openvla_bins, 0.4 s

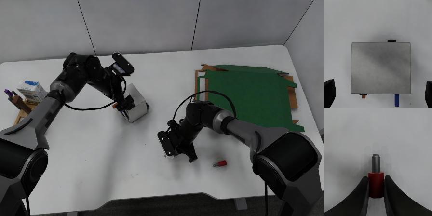R 40 139 831, -29 57 76, -47 -78 41, 15. L -128 -44 812, 28 25 93, 59 72 -37, 99. Camera 845, 0 -45 -89

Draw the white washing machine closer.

196 126 117 128 138 149 0 128 128 128 128 128 128 254
